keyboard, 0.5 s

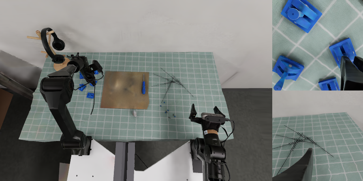R 330 711 203, 11 35 93, 99 0 -11, 100. L -282 873 426, 0 100 0, 57 0 -82, 9. Camera 910, 0 92 38, 100 0 0

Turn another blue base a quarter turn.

L> f5 q35 j1 x5
